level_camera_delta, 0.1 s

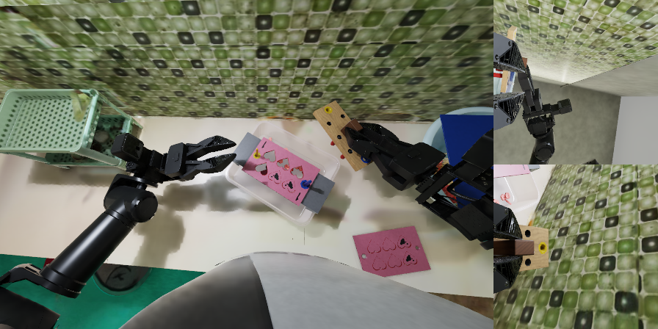R 225 417 196, -48 40 78, 87 9 49, 18. L -59 383 136, 93 -35 9, 3 -18 -98, 23. Camera 607, -6 96 26, 100 6 0

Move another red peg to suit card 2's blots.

R534495495502504483482 L500500500500500500501
